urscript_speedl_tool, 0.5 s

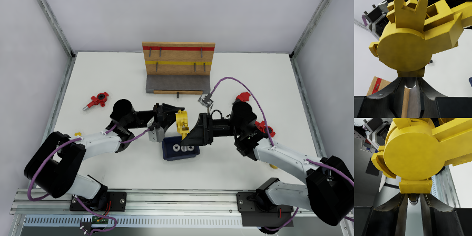R 23 707 319, -100 4 -4, 1 87 49, 17. L 15 712 430, 100 -7 4, 8 81 -57, 17. Camera 938, 0 87 50, 100 0 0

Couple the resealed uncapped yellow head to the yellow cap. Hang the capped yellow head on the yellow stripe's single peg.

speedl(in_tool([0.000, -0.001, 0.000, 0.01, 0.00, 0.03]), a=5) # right
rq_move(255) # right
speedl(in_tool([0.000, 0.000, 0.001, -0.02, 0.00, 0.03]), a=5) # left
rq_move(255) # left
